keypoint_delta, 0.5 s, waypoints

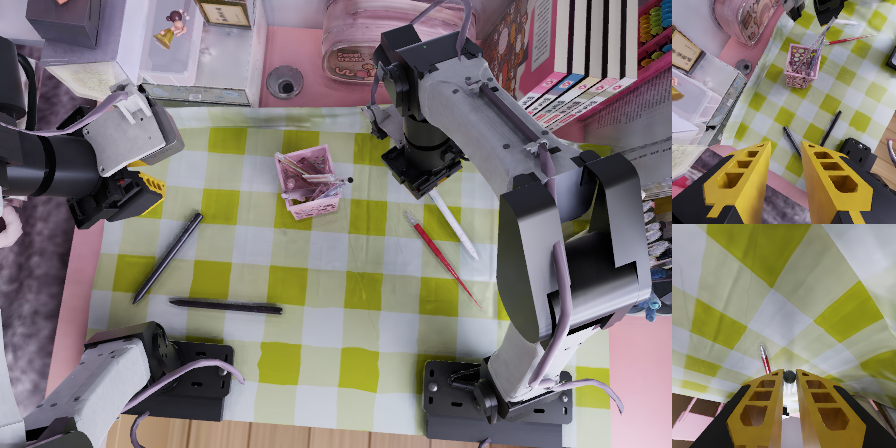R 128 741 218, 15 97 -20, 81 0 59, 10. L -204 575 180, 45 87 21, 44 -1 -90, 29. Camera 801, 0 98 21, 100 0 0

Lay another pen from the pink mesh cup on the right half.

R503534505508497493496497485 L500500500502500496498500504
